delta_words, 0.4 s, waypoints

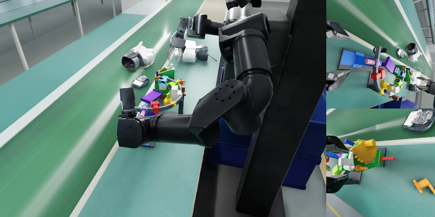R 59 555 1270, -24 86 -45, 97 20 -14, 45. L -117 587 744, -4 55 83, 100 -3 8, 64. Camera 788, 0 57 82, 100 0 0

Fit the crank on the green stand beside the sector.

R right 7 down 65 away 57 tipaway 14 ccw 17 tipright 16 open 1 L right 0 tipaway 0 close 1
